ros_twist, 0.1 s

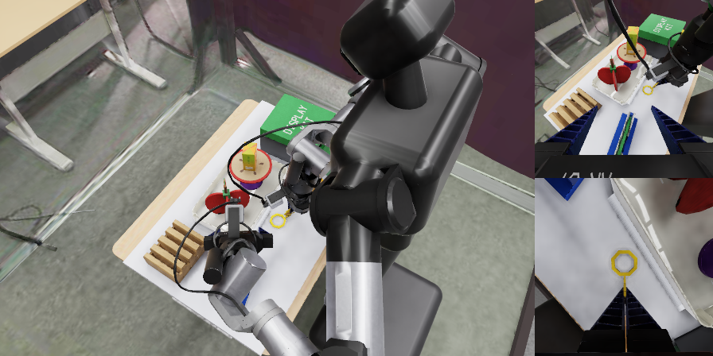R 213 12 34, 10 18 -98, 86 -51 0, 4. L 256 221 212, 44 -63 -64, -82 -57 0, 103. Camera -57 585 1182, 29 -47 -84, -85 -53 0

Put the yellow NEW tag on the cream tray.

right_twist: {linear: {x: 0.000, y: 0.000, z: 0.000}, angular: {x: 0.00, y: 0.00, z: 0.00}}
right_gripper: {position: 0.025}
left_twist: {linear: {x: 0.000, y: 0.000, z: 0.000}, angular: {x: 0.00, y: 0.00, z: 0.00}}
left_gripper: {position: 0.103}
